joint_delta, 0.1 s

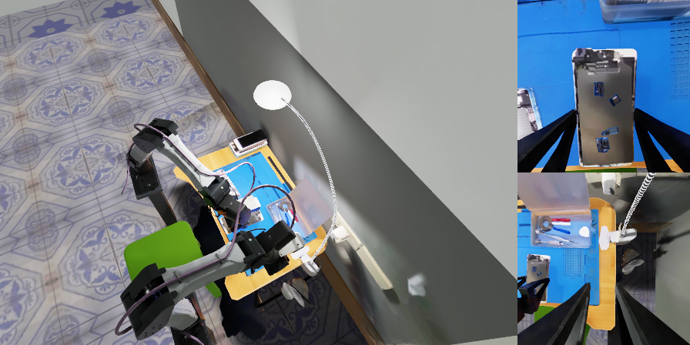R joints 9 80 56 -41 -1 6, 319 -255 140, 41 8 -91, 7 -100 -6, 31. L joints -58 125 85 -39 -17 -56, 274 -38 18, 34 0 -94, 0 -100 0, 70. Camera 144 -506 1074, 22 50 -84, 91 -41 0

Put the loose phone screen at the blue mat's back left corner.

R500500500500500500501 L501466517475501503495
